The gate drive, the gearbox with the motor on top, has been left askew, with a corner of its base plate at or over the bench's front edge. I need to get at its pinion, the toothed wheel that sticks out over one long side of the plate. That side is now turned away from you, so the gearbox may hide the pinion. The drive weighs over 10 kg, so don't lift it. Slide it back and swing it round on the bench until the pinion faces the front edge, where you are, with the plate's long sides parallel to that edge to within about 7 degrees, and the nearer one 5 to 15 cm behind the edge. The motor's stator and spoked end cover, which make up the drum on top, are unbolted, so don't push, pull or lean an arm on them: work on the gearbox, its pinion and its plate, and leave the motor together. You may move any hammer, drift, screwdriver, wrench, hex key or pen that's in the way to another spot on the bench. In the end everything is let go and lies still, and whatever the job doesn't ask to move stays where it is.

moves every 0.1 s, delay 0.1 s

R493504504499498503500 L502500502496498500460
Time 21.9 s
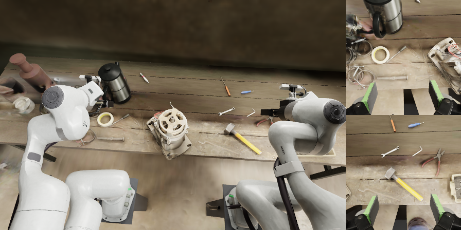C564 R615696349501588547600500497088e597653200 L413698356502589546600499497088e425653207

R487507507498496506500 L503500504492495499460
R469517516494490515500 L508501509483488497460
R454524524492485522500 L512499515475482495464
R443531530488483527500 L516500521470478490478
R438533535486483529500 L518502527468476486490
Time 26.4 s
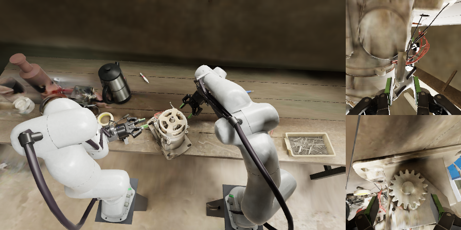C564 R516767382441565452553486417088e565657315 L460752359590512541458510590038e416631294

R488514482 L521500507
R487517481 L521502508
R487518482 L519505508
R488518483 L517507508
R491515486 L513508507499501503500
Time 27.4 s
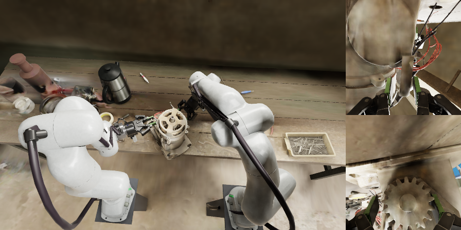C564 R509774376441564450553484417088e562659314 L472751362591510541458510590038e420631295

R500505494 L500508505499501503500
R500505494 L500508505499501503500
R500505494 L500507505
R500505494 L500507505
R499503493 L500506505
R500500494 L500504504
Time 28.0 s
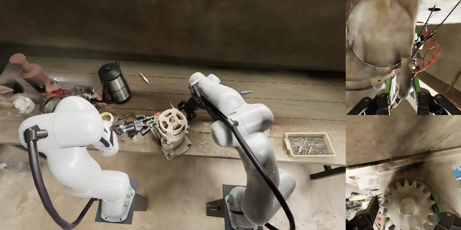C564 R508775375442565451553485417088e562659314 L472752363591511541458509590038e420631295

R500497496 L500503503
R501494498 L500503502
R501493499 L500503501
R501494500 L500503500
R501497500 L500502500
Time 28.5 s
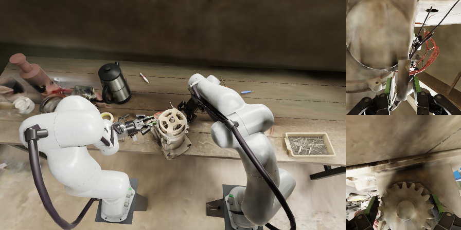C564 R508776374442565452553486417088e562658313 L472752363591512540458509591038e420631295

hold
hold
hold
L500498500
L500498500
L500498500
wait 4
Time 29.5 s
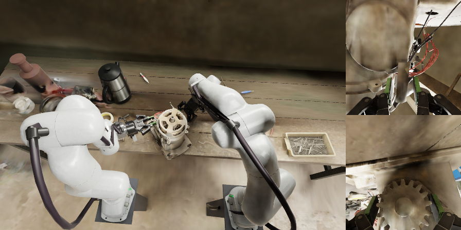C564 R508775374441565452553487416088e562657313 L472753364591513540458510590038e420632296

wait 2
R500501501500500500460 L500498500500500499463
R500501501500500500460 L500499500500500499463
R499501501500500500460 L500499500500500500463
R499501500500500500460 L499500500500499500476
R499501500500500500460 L498500502500499500480
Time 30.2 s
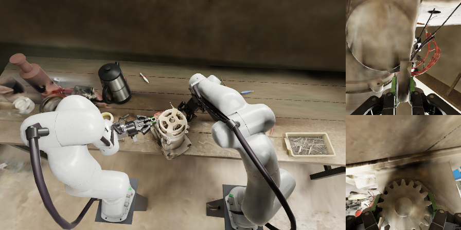C564 R508775374441565452553487416075e562657313 L473753363591512540459510591021e420632296

R499501500500500500460 L498500502500499500480
L498500502500499500480
L498500502
L498500502
L498500502
L498500502
R500500499 L498499504
R501499497499500500490 L499497506
R501499497 L499497506
R501499497 L499497506
R501499497 L499497506
R501499497 L499497506
R501499497 L499497506
R501499497 L499497506
R501499497 L499497506
R501499497 L499497506
R501499497 L499497506
R501499497 L499497506
R501499497 L499497506
R501499497 L499497506
R502496494498501500490 L501490512502499499490
R502492491496502501490 L503482518504499497490
R503488487495502501490 L505475525505499496490
R503484483493503501490 L507468532507499495490
R504481480493504500490 L509464537507500496490
R505478478492505500490 L511461542508501496490
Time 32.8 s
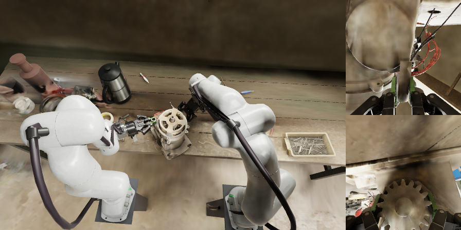C564 R509775374441565452553487416075e563657313 L473753363591512540459510591021e420632296

R506479477492506499490 L513463543506502498490
R507480475492506497490 L514464544505503499490e506496490
R509481474491507496490 L516465546504504501490
R508479472491507496490 L517467545502505502490
R509480471491507496490 L518466546501506504490e508494485
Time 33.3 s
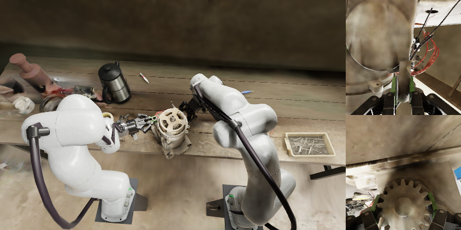C564 R510775375440566455549486414075e563656312 L474753365591513539460508591020e421632296

R510478470490508495490 L519464548500507506490
R511479469490508495490 L520463549500509508490e509493479
R512477468490509494490 L520462551499510509490
R510478465490509494490 L519461549499509509490e508492477
R511478465489509494490 L520460550498509510490
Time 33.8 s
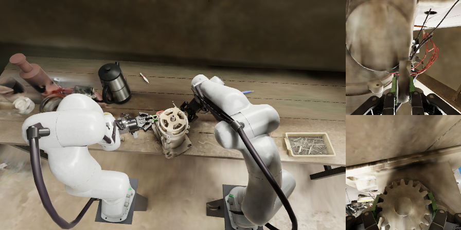C564 R511775375439568458544485411076e564654311 L475753367592517534464507593020e422632296

R509481463489509495490 L520462549499508509490e509493480
R509480462488509495490 L520461550498509511490
R509478461488510495490 L522462552497511513490e510493478
R510479461487511495490 L523461554497512515490e510492477
R508477461487510495490e513475476 L521459553497510514490e509492476
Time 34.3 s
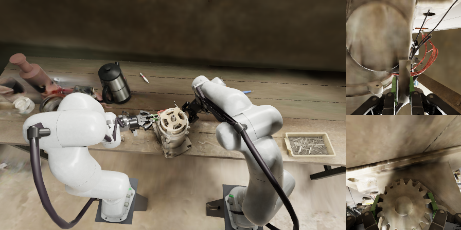C564 R513775375440570462539484409076e565651308 L476753368593519532466506594020e422632296

R508476461487509496490 L520458553497510514490e509492475
R506477462488508497490 L519457552497510513490e509492475
R505478463488506498490 L518456551497509513490e508491473
R505480463488505498490 L518457550497509513490e508491474
R506480463488507498490 L519456552496511515490e508491473
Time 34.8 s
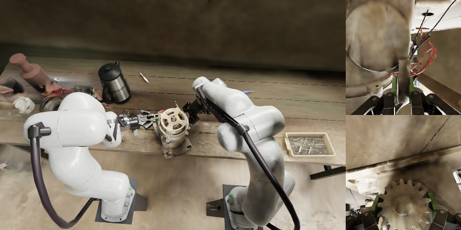C564 R514775374440571464534482408076e565650307 L477753369593521530468506595020e422632296

R504479463488506498490 L517454552498507512490e507491474
R504480463488506498490 L516453551498507512490e507491473
R502478463488505499490 L514451550499504509490e506491473
R501477463488505499490 L513450550499504509490e505491472
R500475463488504499490 L512447549500502507490e504491472
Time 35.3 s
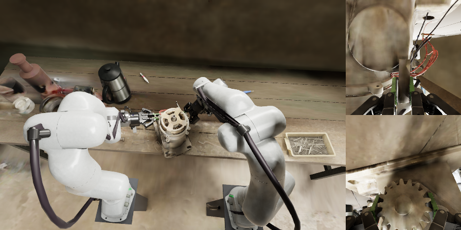C564 R515775374440572465532481407076e566649307 L478753369593527524474506596020e423631294

R500476463488504499490 L512448549500502507490e504491472
R499479463489503500490 L511450547501499503490
R497480461490502500490 L510451544503498500490
R497481459490503500490 L509450544503499500490e501495484
R498482458490505500490 L510450545502501502490
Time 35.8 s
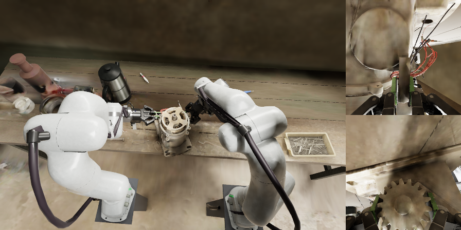C564 R517775374440572466528479406076e566649306 L480753372592536518479506598020e424631293

R497480456490506499490 L510449546502501502490
R496479455490506499490 L511450546503501502490
R494477453489506500490 L510449545503501501490
R494479452489507500490 L511451546503502502490e501497490
R494480452489508500490 L512453548503503503490
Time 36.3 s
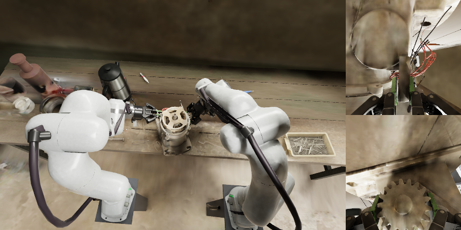C564 R519775374440574469522479405076e567647304 L481753374590542513483506598020e425631293

R493478451489508500490 L513454548503502502490e502499495
R493480451489509501490 L514455550503502503490
R492478450489509501490 L514456550504501502490
R490479450489508502490 L514459549504501501490
R489481449488508502490 L514463549504501501490
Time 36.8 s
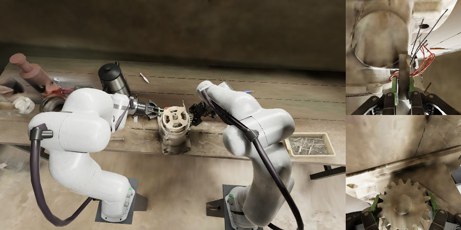C564 R521775373440576475513478403076e569644302 L484753376588547507489505599020e426631293

R488482449488508502490 L516464551504503502490
R489484449488509502490 L518467553504504503490
R489486449488509502490 L519470554504503503490e505506515
R488485448488510501490e517479474 L520469555505506504490e506506516
R489483447488512501490 L521468557505507505490e506507517
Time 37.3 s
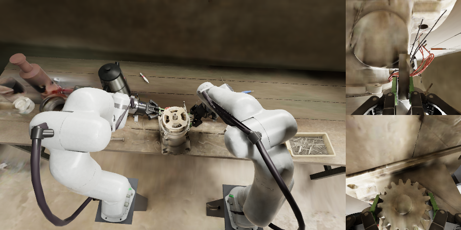C564 R522775372440577477508478403076e569643300 L485753376587549505492505600019e427631294

R487482447488512501490 L522469558505507505490e507508519
R486480445487513500490e521476468 L523468560505508506490
R486478446487512501490 L522469560505504503490
R500500500500500500490 L500500500500500500490
hold
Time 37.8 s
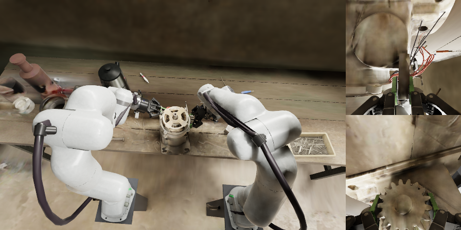C564 R524775371441578481502477403077e571641298 L487753378585553499499504600019e428632296

R500499500 L499499499
R500498500
hold
R498497491497500501490 L502491509502499499490
R497495482495501502490 L504482520504498498490
R495492475493501502490 L505474527505497497490
R494490468491502502490 L508469535506496496490
R494488463489503502490 L510467540507497497490
R493486458487504501490 L513466546508497497490
R494484457486505500490 L515468548508498498490
R494484455485506499490 L518471550508500499490
R494483453485507498490 L519470552508501500490e505505513
R495483451484508497490 L521472554508503501490
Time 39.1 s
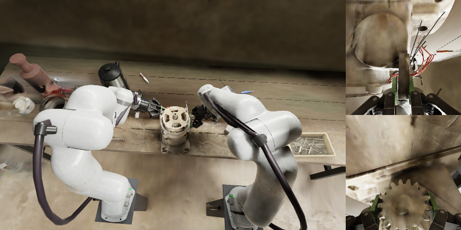C564 R524776371441579481500477403077e571641298 L487753378585553498499504600019e428632296

R494481450484508496490 L523471556508504503490e507507517
R494479450484509496490 L524470558508505504490
R492477450484508497490e521480474 L524469558507505504490e508508518
R492476450484508497490 L524471558507505503490
R500500500500500500490 L500500500500500500490
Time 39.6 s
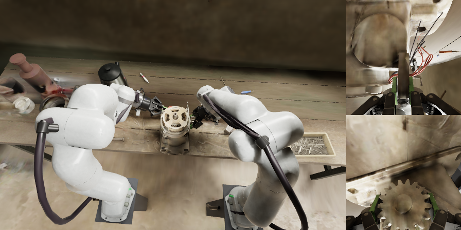C564 R525776370444581481495474404077e572640297 L488752379584555495504503600019e428632297

hold
L499500499
L499499498
L499499498
R496500487497500501490 L498493509502498499490
R493498475493501502490 L496485520504497499490
R492496466491501502490 L495480527506496499490
R490494458488502503490 L495476534507495498490
R489492454487502503490 L495475537508495498490
R488491449486503503490 L495475541508495498490
R487489447485503503490 L496476542509496498490
R486487445484504502490 L497477544509496498490
R486486444484505502490 L499478546510497499490
R486484442483506501490 L500478548510498499490
R485482442483507501490 L502480549510499499490
R486483441482508501490 L503478550510500499490e502506514
R485481441482508501490 L504480551510501500490
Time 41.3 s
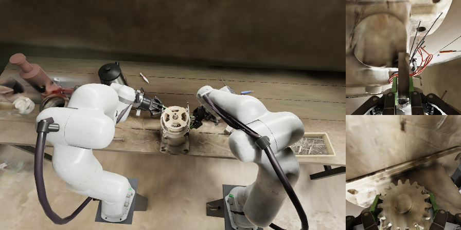C564 R525776369444581481493473404077e572640296 L489752379584555495504503600019e428632297

R485482442483508501490 L505478552511502500490e502507517
R485483442483508501490 L507481552511503500490
R485482443483508500490 L507480554511505501490e504509520
R485483443484509501490 L509482554511506502490
R484484444485508501490 L510485553510505501490
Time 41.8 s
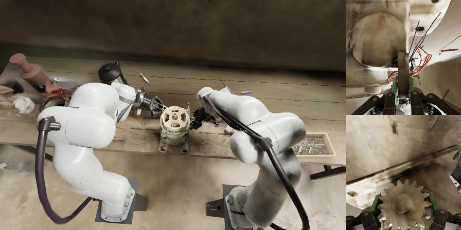C564 R526776367445581482487470406077e572639295 L489752380584554494507502600018e429633298

R484484444485507501490 L510484554511506502490e505511523
R483482445485508501490 L511482555511506502490
R483485445485508501490 L511481557512508503490e505512525
R483486445486509501490 L513482558512509503490e506513527
R482485446486508502490 L514483558511506501490
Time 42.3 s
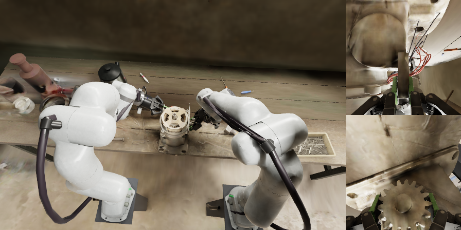C564 R526776366445582483482468407077e573638294 L490752380583555491511501599018e429633300

R481483448487508502490 L514481558511506501490e506513525
R481481448487508502490 L515480559511507502490e506513526
R481482448487509502490 L516479560511508502490e507514527
R480481449488509503490 L517481560511507501490
R479481450488508503490 L517480561511507501490e507515527
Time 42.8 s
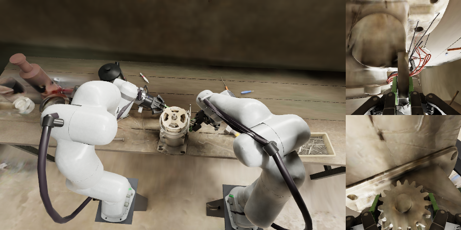C564 R527776364446583484477467408077e574637292 L491752380582555487515501599018e430634301

R478482451488509503490 L518481562512507501490e508516529
R477480452489508504490 L517482561511505501490
R477481453489508504490 L518480562512506501490e507515526
R477483453489508504490 L519482563512506501490e508516528
R476483453490508504490 L520484562511505501490
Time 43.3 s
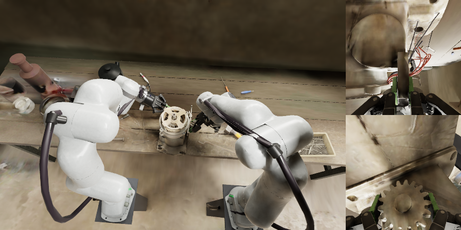C564 R527776363446583487470466411077e575636291 L493752381580556481523500597018e430635304

R475481454490506504490 L519482560511503500490e507514523
R475483454490507504490 L520483561512504501490e508515525
R474482454490508504490 L521482562512505501490e508516526
R474481455491507504490 L521481562512504500490
R473480456491507504490 L522479562512504500490e508515523
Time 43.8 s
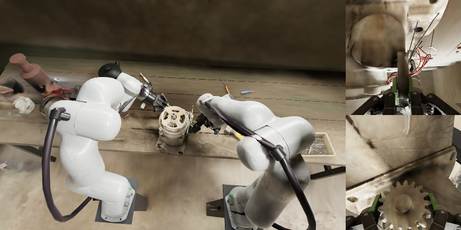C564 R527776362446583489465466413077e576635290 L494752381579557478527500596018e431637306

R472478456491507504490 L523478563512505500490
R472478457491507504490 L522476563513506501490e508515523
R472479458491506504490 L522477564513506501490e508515523
R472479459491505505490 L520475564513506501490e508514522
R472482460491504505490 L520478564513503500490e507514522
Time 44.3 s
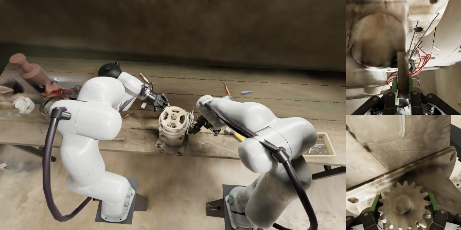C564 R528776360447584490461466414077e576635288 L495752381579556476529500596018e431637307

R472480461491504505490 L519477564513503500490e507514521
R471478461491503505490 L519477564513501500490
R471477461492504505490 L520476564513502500490e507513520
R471477461492504505490 L520474564513502500490
R471477462492503506490 L519475563512500499490
